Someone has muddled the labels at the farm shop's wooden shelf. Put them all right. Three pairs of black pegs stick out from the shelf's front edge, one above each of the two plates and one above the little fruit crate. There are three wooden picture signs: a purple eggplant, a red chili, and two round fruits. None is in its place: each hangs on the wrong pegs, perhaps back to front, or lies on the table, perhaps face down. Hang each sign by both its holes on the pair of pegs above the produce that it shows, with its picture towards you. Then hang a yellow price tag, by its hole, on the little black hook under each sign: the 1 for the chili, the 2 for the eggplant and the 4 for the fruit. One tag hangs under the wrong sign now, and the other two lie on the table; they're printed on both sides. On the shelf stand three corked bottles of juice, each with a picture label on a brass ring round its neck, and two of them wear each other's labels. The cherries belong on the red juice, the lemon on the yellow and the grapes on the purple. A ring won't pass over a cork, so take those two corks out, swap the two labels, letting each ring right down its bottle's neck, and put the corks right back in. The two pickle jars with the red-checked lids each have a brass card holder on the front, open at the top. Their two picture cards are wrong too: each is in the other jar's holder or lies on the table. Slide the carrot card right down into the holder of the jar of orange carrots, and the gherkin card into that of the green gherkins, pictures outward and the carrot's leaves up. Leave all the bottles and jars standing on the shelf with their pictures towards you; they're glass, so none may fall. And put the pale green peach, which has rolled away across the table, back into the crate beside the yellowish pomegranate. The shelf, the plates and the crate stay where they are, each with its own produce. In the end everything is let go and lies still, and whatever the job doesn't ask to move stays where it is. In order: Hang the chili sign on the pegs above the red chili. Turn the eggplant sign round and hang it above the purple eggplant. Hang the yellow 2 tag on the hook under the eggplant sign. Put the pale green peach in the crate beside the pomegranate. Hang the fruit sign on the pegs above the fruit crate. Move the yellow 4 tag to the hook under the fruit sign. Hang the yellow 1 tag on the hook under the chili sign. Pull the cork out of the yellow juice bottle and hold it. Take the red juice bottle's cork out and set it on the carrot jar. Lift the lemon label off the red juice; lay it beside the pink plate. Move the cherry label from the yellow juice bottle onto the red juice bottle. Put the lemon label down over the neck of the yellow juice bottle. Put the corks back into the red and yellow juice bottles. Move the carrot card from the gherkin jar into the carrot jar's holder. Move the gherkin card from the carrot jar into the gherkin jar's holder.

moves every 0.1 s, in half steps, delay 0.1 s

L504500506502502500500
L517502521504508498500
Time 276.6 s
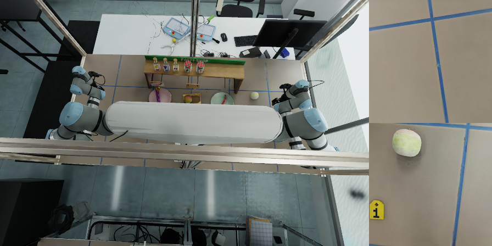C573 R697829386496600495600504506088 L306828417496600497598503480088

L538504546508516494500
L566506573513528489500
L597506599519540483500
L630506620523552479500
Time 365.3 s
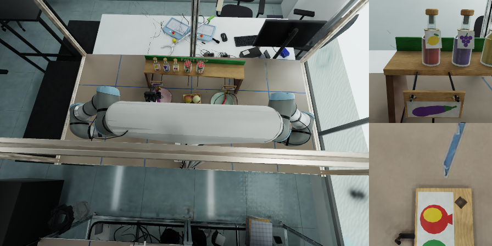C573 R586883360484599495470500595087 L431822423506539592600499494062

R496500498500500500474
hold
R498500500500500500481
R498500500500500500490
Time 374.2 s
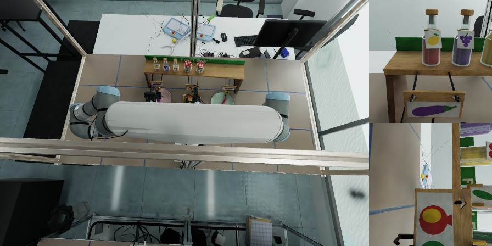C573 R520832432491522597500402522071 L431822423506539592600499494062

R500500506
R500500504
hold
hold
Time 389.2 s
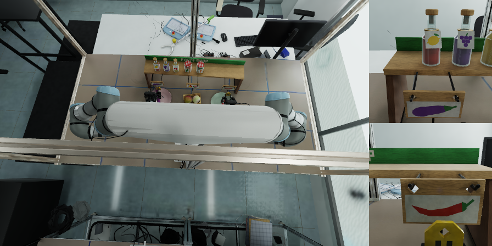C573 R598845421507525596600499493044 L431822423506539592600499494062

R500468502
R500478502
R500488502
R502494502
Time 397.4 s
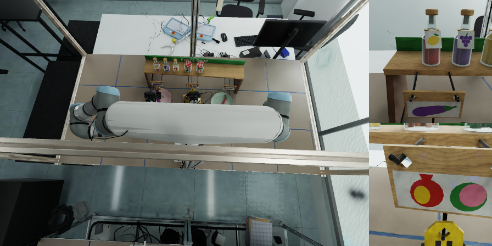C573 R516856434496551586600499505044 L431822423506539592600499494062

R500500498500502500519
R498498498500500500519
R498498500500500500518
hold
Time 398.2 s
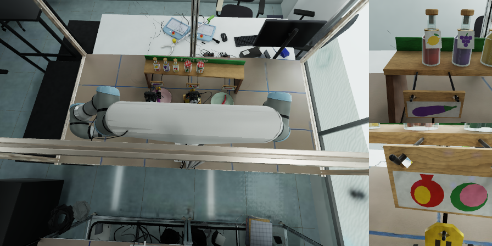C573 R516856434496551586600499505062 L431822423506539592600499494062

R552504465488498497500
R589506441480496495500
R622500418472496493500
R653490394466496492500
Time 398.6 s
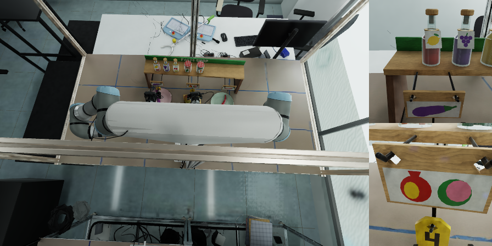C573 R523856429496556583600498506062 L431822423506539592600499494062

R680476375459496490500
R697458360455496488500
R709440349453498488500
R662446380464498492500
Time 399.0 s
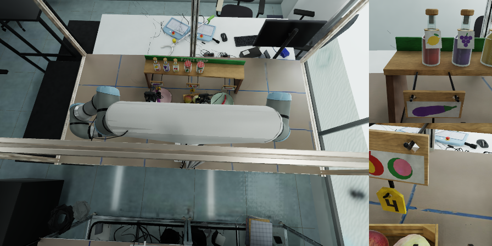C573 R544853415497569573600495508062 L431822423506539592600499494062

R662434378464500492500
R656422378466500492500
R658412374464502492500
R650406378466502492500
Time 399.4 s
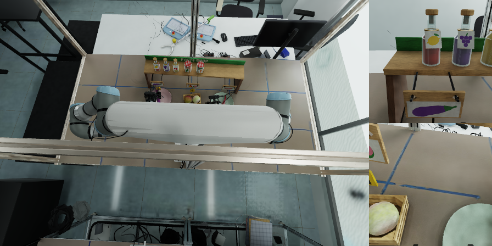C573 R564844400500579561599493509062 L431822423506539592600499494062

R631412393470502492500
R598430417478502493500
R565452445486502495500
R538472466492502496500
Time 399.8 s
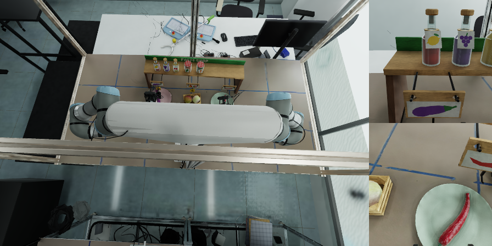C573 R578834388503586552599491510062 L431822423506539592600499494062

R521488483
R510496492
R506500496
R504500496
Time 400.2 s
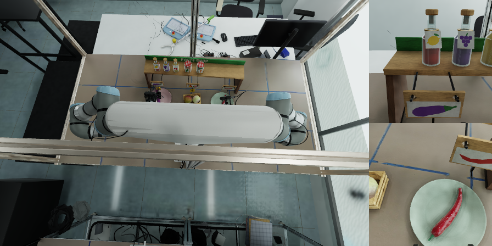C573 R580832386504586550599490509062 L431822423506539592600499494062

hold
R508510500496500500500
R526534501492500498500
R554568505484502497500
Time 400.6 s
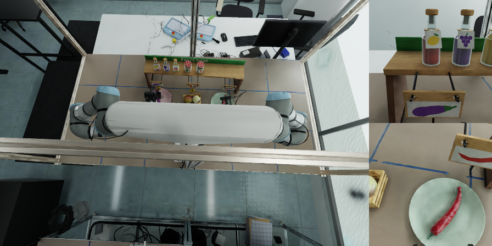C573 R581833385504587549599491509062 L431822423506539592600499494062

R594606507474502495500
R637638507464504494500
R676660501456506496500
R714666491450508498500
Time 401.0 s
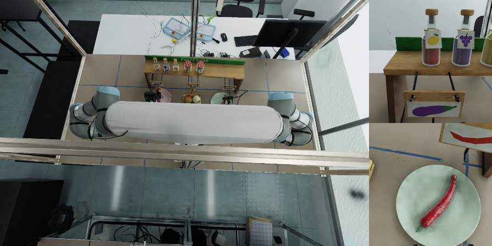C573 R593846386506592539599489509062 L431822423506539592600499494062

R674628491460508500500
R693618480458508504500
R703604466458508508500
R718594453459510512500
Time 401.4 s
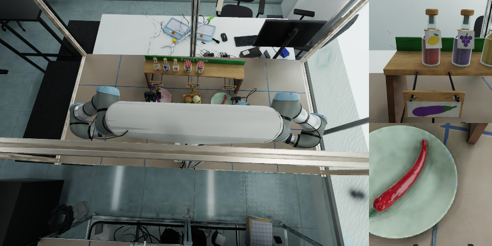C573 R616863384507598521599491508062 L431822423506539592600499494062

R717580443459510514500
R693560440465508514500
R650540449473506511500
R598524463482504509500
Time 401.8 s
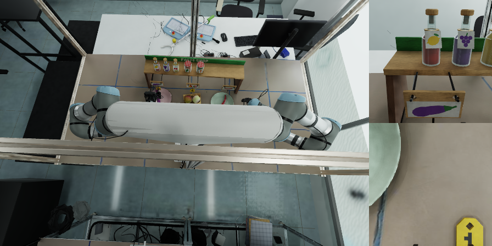C573 R640872378502600504600498505062 L431822423506539592600499494062

R559514479490502504500
R532506490
R516504497
R508502500
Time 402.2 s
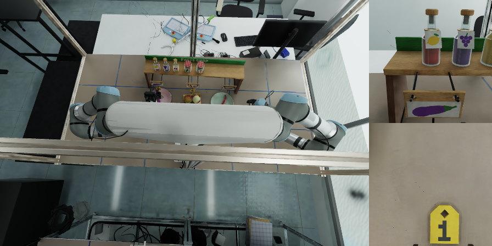C573 R647873375500600500600500504062 L431822423506539592600499494062

R504502502
R504502502
hold
hold
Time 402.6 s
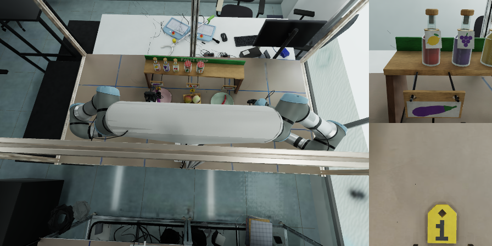C573 R648874375500600500600500504062 L431822423506539592600499494062

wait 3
R498508502
R498518502
R498526504
R498532504
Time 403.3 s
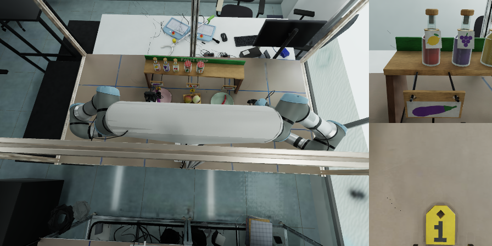C573 R648875375500600500600500504062 L431822423506539592600499494062

R498526504
R498528504
R498526502
R498524502
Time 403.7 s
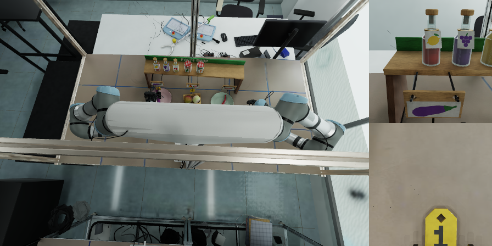C573 R648878376500600500600500504062 L431822423506539592600499494062

R498522502
R498518502
R496516502
R496514502
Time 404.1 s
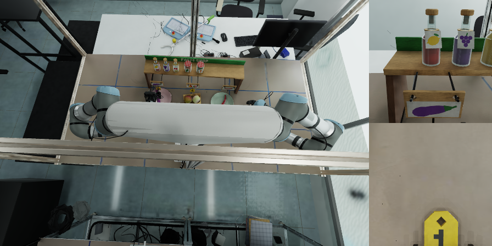C573 R648881376500600500600500504062 L431822423506539592600499494062

R496514502
R496514502
R496510500
R496508500
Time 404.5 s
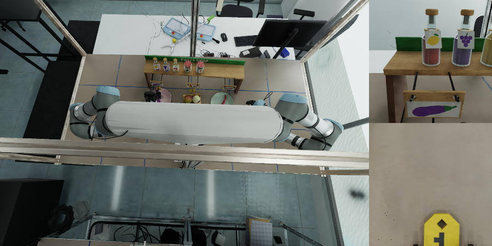C573 R648882376500600500600500504062 L431822423506539592600499494062

R496504500500502502471
R498502500500502502471
R498502500500500502471
hold
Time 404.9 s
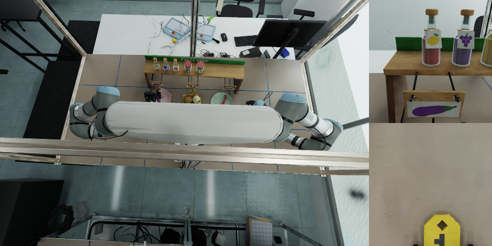C573 R648883376500600500600500503055 L431822423506539592600499494062

R498500500500500500479
R498500500500500500491
R498500500500500500491
R498500500500500500491
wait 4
R500490500
R500478500
R500468500
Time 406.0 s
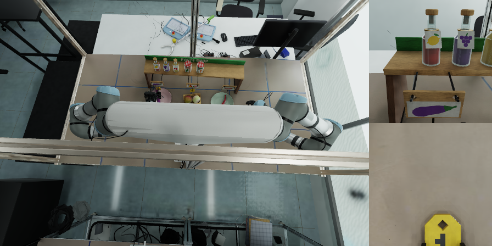C573 R648883376499600500600501503043 L431822423506539592600499494062

R502458500
R504466500
R504476500
R504484500
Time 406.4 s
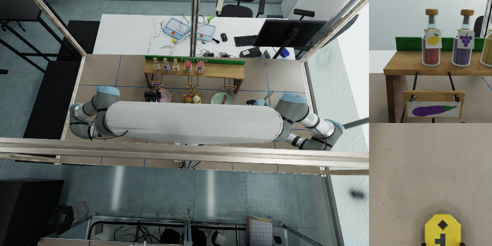C573 R647878376499600500600501503043 L431822423506539592600499494062

R504492498
R502494498
R502496500
hold
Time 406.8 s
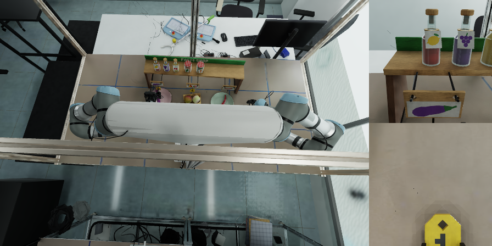C573 R648877376500600500600500503043 L431822423506539592600499494062

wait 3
R498500502502500498490
R493500512508500496490
R481496525518500491490
R468490540527498487490
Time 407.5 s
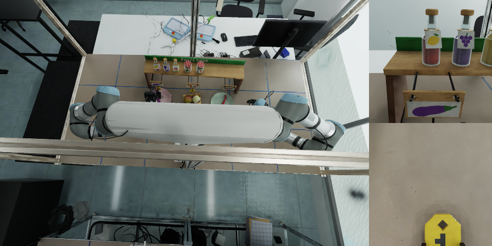C573 R648877377501600502600499503043 L431822423506539592600499494062

R453478554539498482490
R437464567549498482490
R422448574557498481490
R410432577561498485490
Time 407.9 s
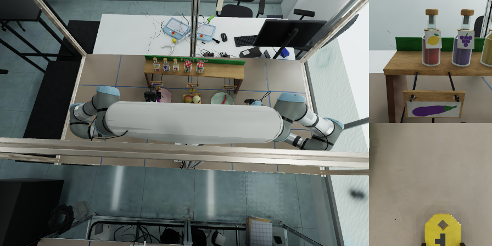C573 R642874384508598518600491503043 L431822423506539592600499494062

R402420575564496489490
R399410569562496493490
R405408559558496497490
R416416546548498500490
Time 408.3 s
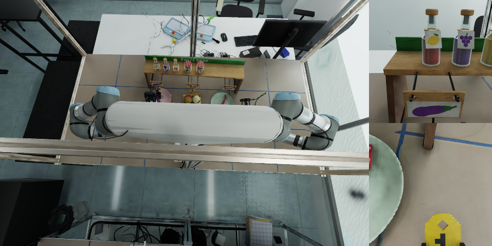C573 R631865393513589543599485502043 L431822423506539592600499494062

R434434533536498502490
R455456520524500501490
R471474511514500501490
R482486505508500502490
